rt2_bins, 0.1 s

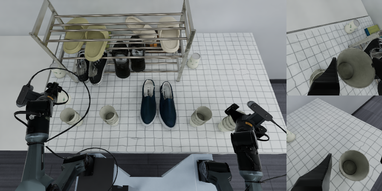R 213 -411 223, 59 -49 -64, -68 -73 -7, 98. L 265 423 238, 53 40 -75, 84 -40 38, 72. Camera 1 -4 869, 41 3 -91, 4 -100 -2

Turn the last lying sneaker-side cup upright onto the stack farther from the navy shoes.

0 128 128 130 128 128 128 2 123 124 129 137 132 118 75
